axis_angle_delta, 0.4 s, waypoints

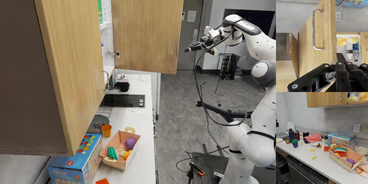R 315 -466 664, 87 31 -39, -33 94 2, 0. Camera 360 767 925, 20 -88 -43, -97 -22 0

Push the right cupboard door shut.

position: 5.4 -3.4 0.8; rotation: -0.46 -0.46 0.76 2.3; gripper: 0.0
